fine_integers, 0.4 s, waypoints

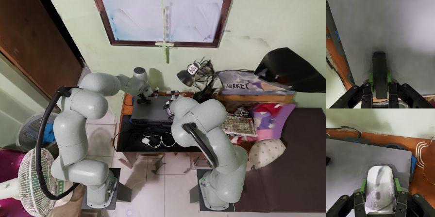R 532 -81 77, 60 14 -79, 19 -98 -3, 57. L 568 121 70, 0 0 -100, -100 9 0, 27. Camera -153 -41 1170, 51 1 -86, 2 -100 -1
53195,-8127,7702,-28751,-2641,-9790,5692,56822,12073,7016,-21147,23230,53,2734

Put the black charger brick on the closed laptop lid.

52966,-8278,7801,-28753,-2593,-9760,1708,56535,12136,6916,-21137,23257,95,0
